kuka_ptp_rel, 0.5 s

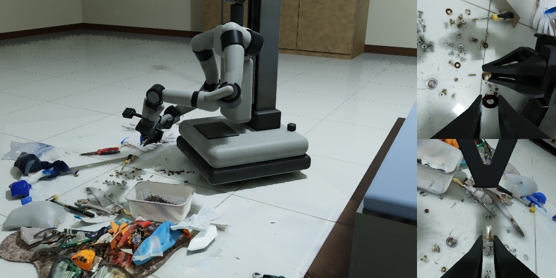R joints 24 30 -19 -116 -23 -4 -24, 460 -8 172, 64 69 -32, 76 -51 41, 11. L joints -21 35 -32 -108 46 70 -23, 459 36 226, 0 -62 -79, -64 -60 47, 16. Torso joints 31. Base. Camera 874 1851 879, -34 -88 -34, -93 36 0

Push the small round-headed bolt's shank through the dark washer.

R: PTP_REL {A1 0.02, A2 -0.11, A3 -0.53, A4 -1.17, A5 0.00, A6 1.14, A7 0.00}
R: GRIP(0.0)
L: PTP_REL {A1 -0.80, A2 -0.49, A3 -2.16, A4 1.72, A5 0.73, A6 -1.82, A7 1.15}
L: GRIP(10.3)
